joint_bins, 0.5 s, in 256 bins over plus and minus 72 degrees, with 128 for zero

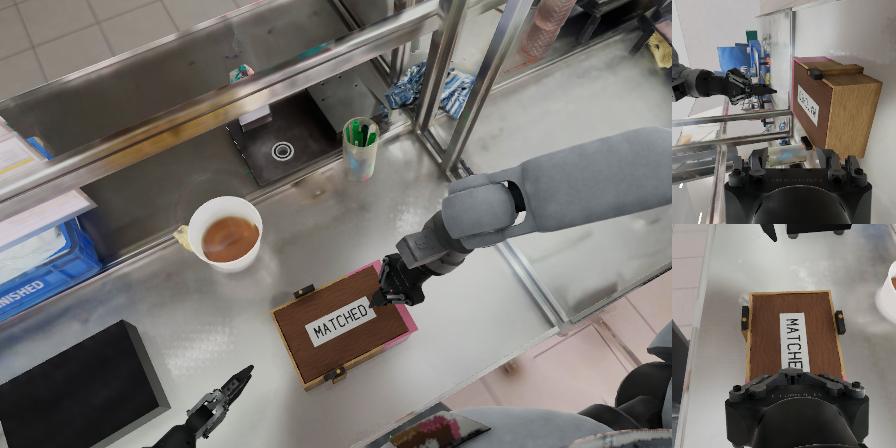R joints 37 35 -98 126 58 -31 -22, 293 -62 149, -1 49 -87, 100 2 0, 0. L joints 130 28 -10 -114 39 10 -65, 271 178 169, 39 -89 -22, -2 24 -97, 60. Camera 129 85 988, 37 -17 -91, -42 -91 0

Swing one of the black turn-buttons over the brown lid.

107 160 138 137 160 118 181 0 128 128 128 128 128 128 128 150
